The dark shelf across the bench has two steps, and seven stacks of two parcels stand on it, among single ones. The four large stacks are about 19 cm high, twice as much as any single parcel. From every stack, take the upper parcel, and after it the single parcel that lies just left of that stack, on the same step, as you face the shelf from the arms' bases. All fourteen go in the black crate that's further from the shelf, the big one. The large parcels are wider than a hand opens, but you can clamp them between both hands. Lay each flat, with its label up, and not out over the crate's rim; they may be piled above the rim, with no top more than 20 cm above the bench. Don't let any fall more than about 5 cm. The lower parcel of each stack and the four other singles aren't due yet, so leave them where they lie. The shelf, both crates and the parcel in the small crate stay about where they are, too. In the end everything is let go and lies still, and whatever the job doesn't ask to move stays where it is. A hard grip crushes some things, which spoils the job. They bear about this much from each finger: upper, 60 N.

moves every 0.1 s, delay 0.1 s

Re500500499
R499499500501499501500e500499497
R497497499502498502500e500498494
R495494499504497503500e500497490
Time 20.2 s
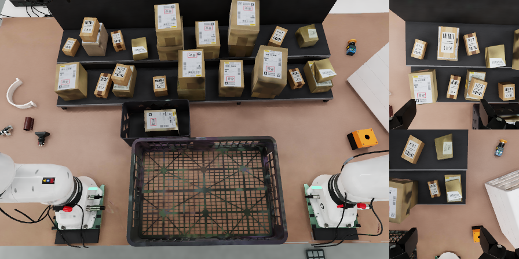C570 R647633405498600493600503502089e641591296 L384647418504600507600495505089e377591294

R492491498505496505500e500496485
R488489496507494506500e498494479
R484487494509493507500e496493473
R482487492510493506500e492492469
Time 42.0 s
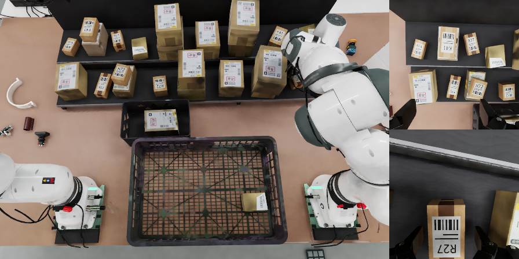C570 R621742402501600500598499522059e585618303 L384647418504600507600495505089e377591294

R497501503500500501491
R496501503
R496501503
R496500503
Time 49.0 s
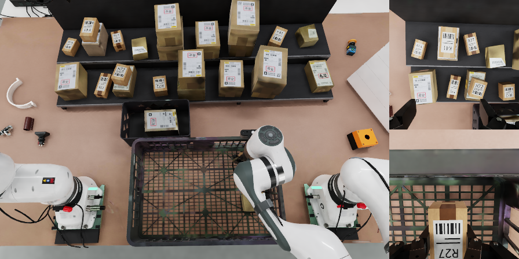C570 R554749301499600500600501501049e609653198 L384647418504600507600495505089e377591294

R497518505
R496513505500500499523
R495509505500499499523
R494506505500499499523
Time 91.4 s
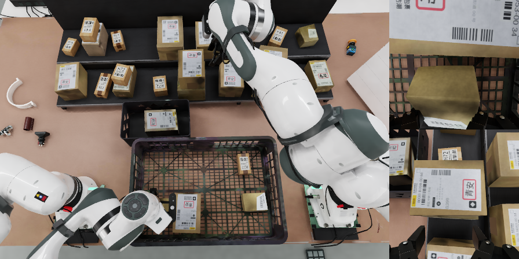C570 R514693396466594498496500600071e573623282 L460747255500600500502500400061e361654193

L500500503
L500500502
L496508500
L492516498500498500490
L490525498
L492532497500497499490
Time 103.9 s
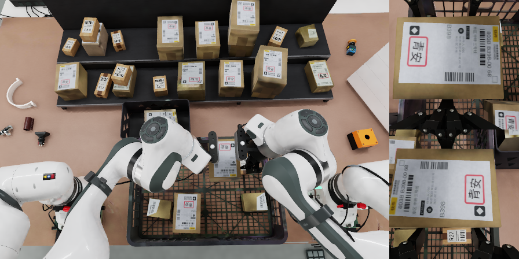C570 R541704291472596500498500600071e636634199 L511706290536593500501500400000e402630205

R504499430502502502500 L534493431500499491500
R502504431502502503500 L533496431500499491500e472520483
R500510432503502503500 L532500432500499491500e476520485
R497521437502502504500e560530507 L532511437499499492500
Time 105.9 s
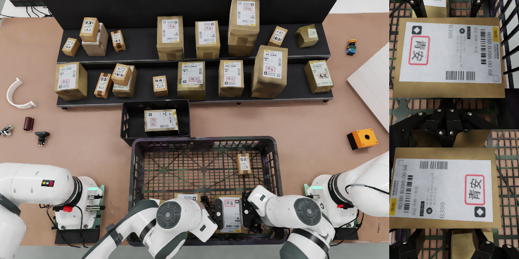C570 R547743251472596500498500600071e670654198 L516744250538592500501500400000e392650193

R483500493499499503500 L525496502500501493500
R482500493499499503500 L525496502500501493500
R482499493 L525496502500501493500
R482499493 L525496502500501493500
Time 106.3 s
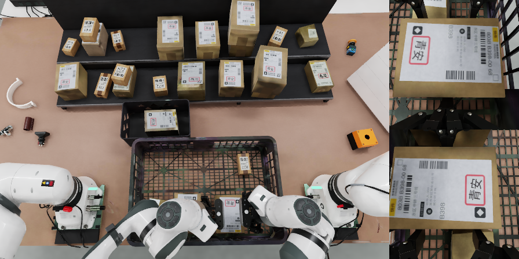C570 R547743251472596500498500600071e670653198 L516744250538592500502500400000e392650193

R482499493 L525496502500501493500
R482499493 L525496502500501493500
R488503494499499501500 L519499503500502494500
R493508495499499500500 L514501503500502496500
R502508495499499499500 L505501503499502497500
R510507496499499497500 L496502502499501498500
R515502497499500497500 L491498501
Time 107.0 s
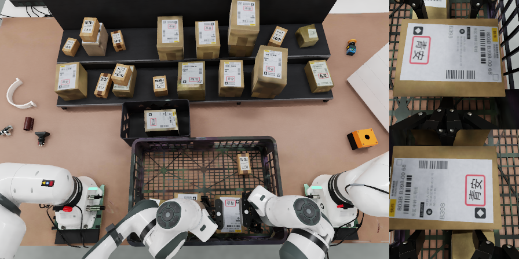C570 R547744251472596500498500600071e670653198 L516744250538592500501500400000e391650193

R520499498499500496500 L485495500498502499500
R522489500500500496500e516473514 L483487498
R524481502500500496500e520471517 L481480495498502499500
R524466507500501495518 L483466496498502500540
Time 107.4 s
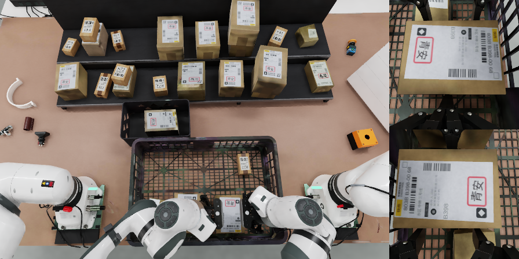C570 R547740250471596499498500600071e672651200 L516741250540592501502500400000e389649193

R523454511499501495518 L483456498497502501540
R517452530499502494517 L482451509496500502540
R512456547498502494500 L481452519495497503540
R506469566499502493500 L479464540494495505540
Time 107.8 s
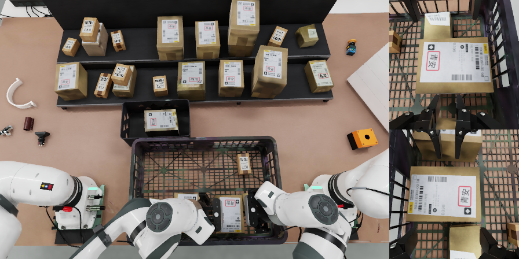C570 R548723255469595500498500600089e672645201 L515725253542591503501503400039e385646194

R500479579499501493500 L478475555494493505540
R498486588499501493500 L477489568494492506528
R497488591498500492500 L478499574494491506515e538469519
R497487589497500492500 L477505575494491506500
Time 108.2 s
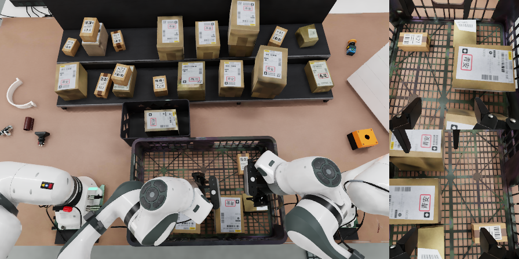C570 R545714281468595503501497600089e654639199 L511717272539592508511503401079e390641196

R498486586496499493500 L476507574493490506500
R501485584495499494500 L475506570493489505500
R504485583495499495500 L474505568493487505500
R508484583495499496500e423448559 L473505565493485505500
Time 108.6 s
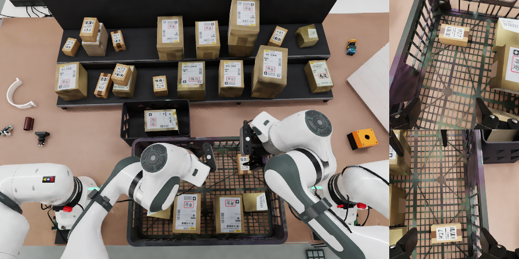C570 R544707309470595505502496600089e626628204 L506717297534593512526503404079e403638201

R510484583495499496500e432449567 L473505564492483506500
R514484584495499497500 L472505562492480506500
R516484583495499497500 L473504562491478506500
R517483583495499498500 L472503560491475505500
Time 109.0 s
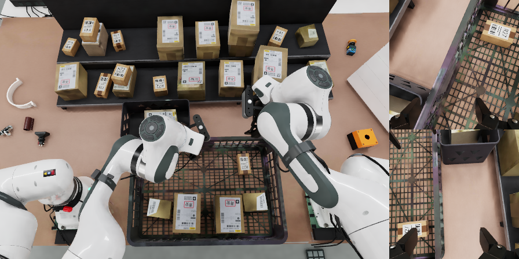C570 R548700336470595506505496600089e607617220 L497717319526595517545504411079e416637208

R517482583495498499500 L471502559490473505500
R517482583495498500500 L470502558490472505500
R517483584495498500500 L469502557489471504500
R516484584495498500500 L469502557489470504500
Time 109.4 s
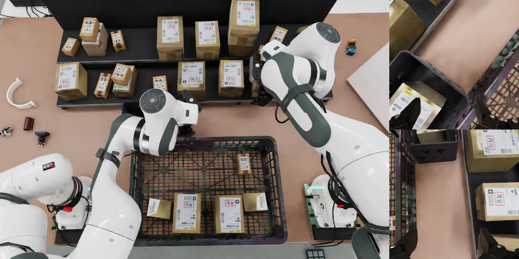C570 R555693363470595506507496600089e598607242 L487717340516597520569503428079e429637218

R515483584495498500500 L469502556489470503500
R513482584495498501500 L470503556488470503500
R512479584496497502500 L472503556488470502500
R512476583497497503500e525486591 L473504556488469502500
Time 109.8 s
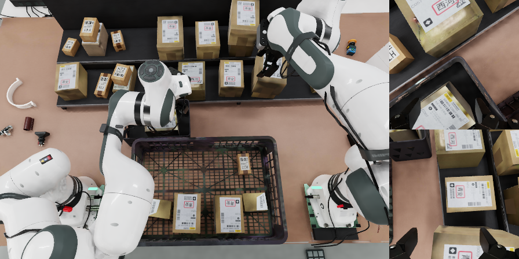C570 R561688389471595505509498600089e598600268 L476716359506598517589502454079e440637232

R513473583497498503500e521496586 L473503556488469501500
R513471583498498503500 L474503556488470500500
R509477558497497501500 L484502537490479499500
R510478562498497499500 L484501537490479499500
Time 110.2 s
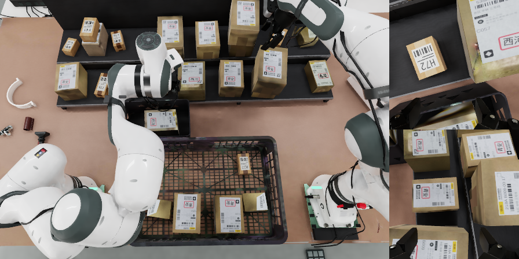C570 R566681414465594505511498599089e601600291 L466717377500599511599502483079e449638250

R510480563498498498500 L485506535490479498500
R511481571499498497500 L483510539490478498500
R511494565498499497500 L485520536491482497500
R510507556498498496500 L488528530492486497500
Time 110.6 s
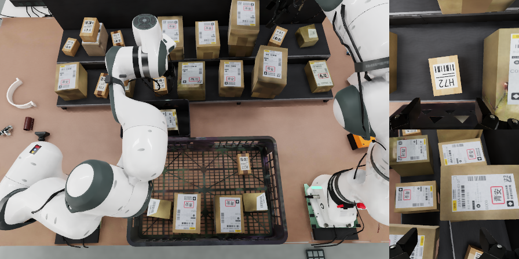C570 R570674432463593505511499599089e601607307 L460720389497600506600502505079e452639265

R505518536498498496500 L496527515493492497500
R501522521499497496500 L503524503495496496500
R497513508499497497500 L508514497497498496500
R495502502500497499500 L510506496498499496500
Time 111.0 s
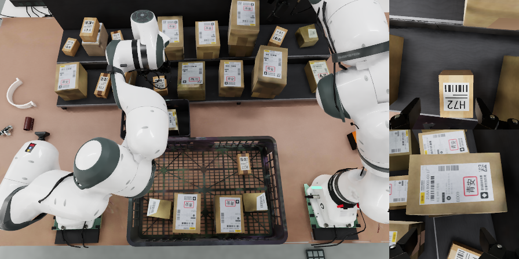C570 R573682441466594504511500599089e600615318 L456728393496600501599504512079e453641275

R495492501 L510502498499499495500
R496489501 L509500499499500495500
R497489501 L509500499499500495500
R498489500 L509500499499500495500
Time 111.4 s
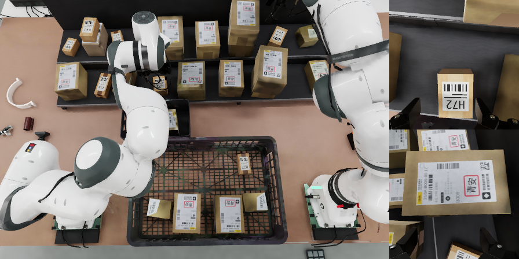C570 R572683441467594504511500599089e599616319 L457728393496600500599503513079e453641275

R498491500 L507500499499500496500
R499493499 L504500499
R500496498 L502500499
R500498497
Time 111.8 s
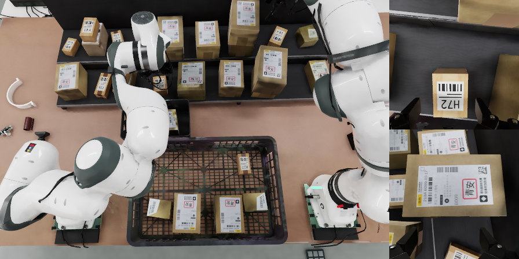C570 R572681442466594504510499600089e599616319 L459728393499600500599501513079e453641275

R500499498
R499500498
hold
hold
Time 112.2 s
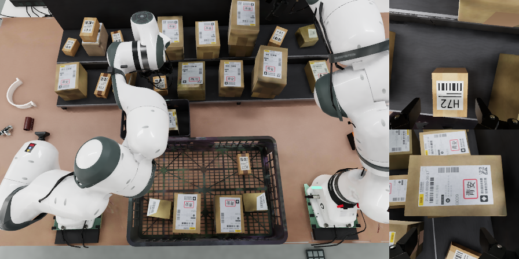C570 R572680442466594503509500600089e599616319 L458728393500600500599500514079e453641275

hold
hold
hold
hold
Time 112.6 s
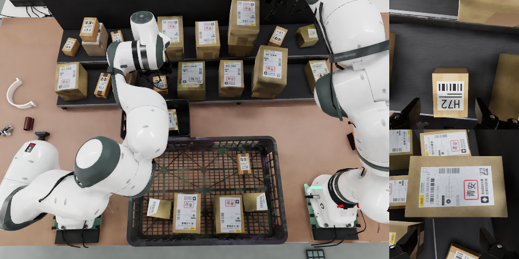C570 R571680442466594503509500600089e599616319 L458728393500600500599500513079e453641276

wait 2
L499509501
L499518502
L499530501
L498538501
L497537502
L496532502503500503500
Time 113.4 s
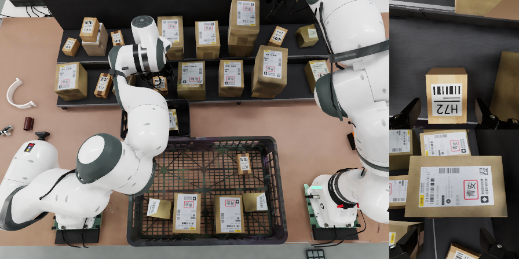C570 R571680442466594503509500600089e599616319 L460736392503600497599498513079e453642277

L495522503504500503483
L494514504504500503483
L493508504504500503484
L492506504504500503500
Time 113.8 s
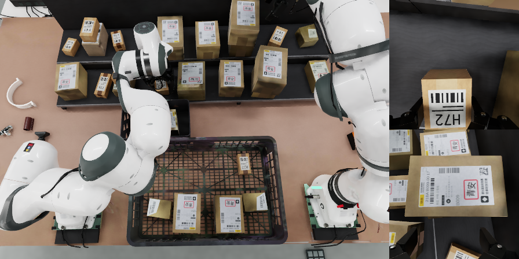C570 R571680441466594503509500600089e599616319 L460740392503600497599498513063e454644278

L492506504503500503500
L492506503503500503500
L493506502503500503500
L494505501502500503500
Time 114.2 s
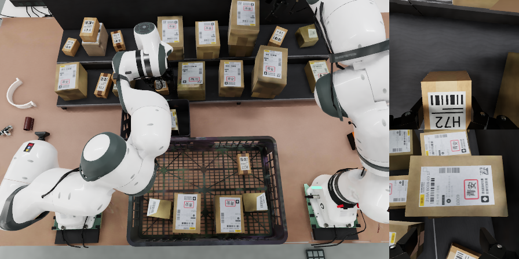C570 R572680441465594503509500600089e600616319 L459741393502600498599499513063e454645278

L496503499
L498501498
L500499498
L501498498500499500460
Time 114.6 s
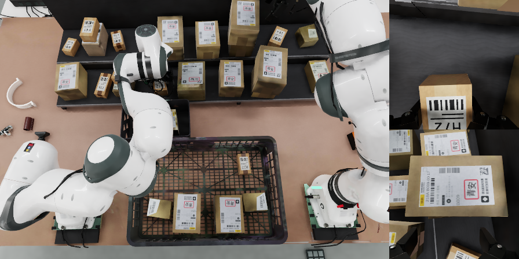C570 R571680441465594503509500600089e600616319 L458743393499600500599501512063e455647277

L501498499500499499460
L501489497500499499460
L501479494500499499460
L501462487500500499460
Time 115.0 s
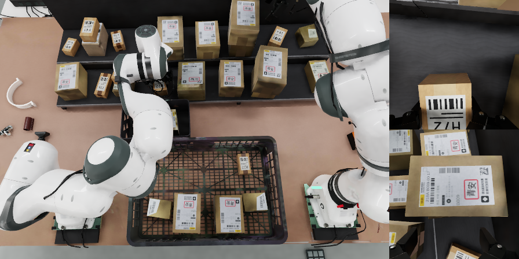C570 R571680441465594503509500600089e600616319 L458741393499600501599500512061e455646275

L501449478499500499460
L501447456497501500490
L499450436496501501490
L498463416496501500490
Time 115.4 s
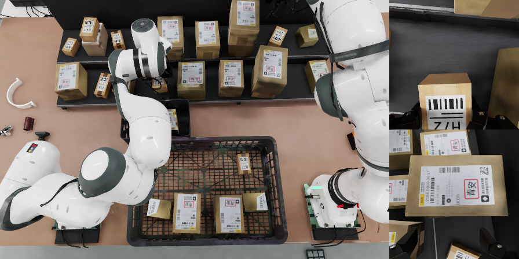C570 R572680441466594503509500600089e600616319 L460726387500600504599500510061e453643264

L497475403496501500490
L492483398495501501490
L487488398495501502490
L486489400495500503490
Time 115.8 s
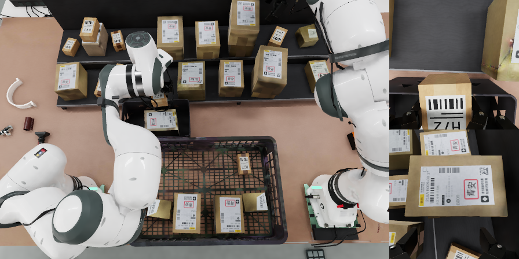C570 R572680441466594503509500600089e599616319 L462718360502600504600497506061e444638240

L486489402496500503490
L487489404497500504490
L486489406498500505490
L487495408499500506490
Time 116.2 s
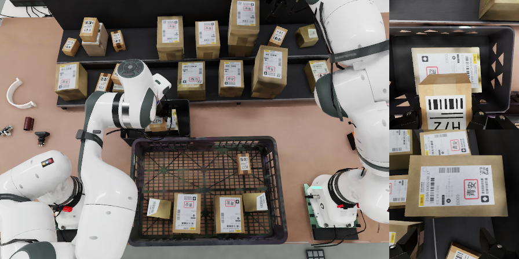C570 R572680441466594503509500600089e599616319 L463713330506600500600494503061e426637217

L488501411500500507490
L487518426501500507490
L487533440502499507490
L488556462502498506490
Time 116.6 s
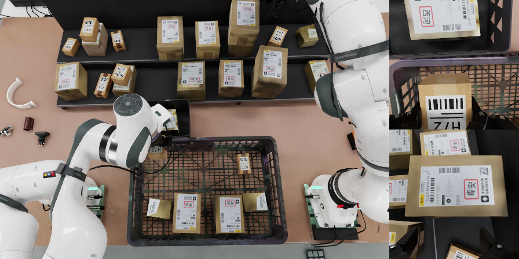C570 R572680441466594503509500600089e599616319 L464715303505600498600495498061e407642201

L489574479502497506490
L488578497502496506490
L489574506502496506490
L490557507501496505490
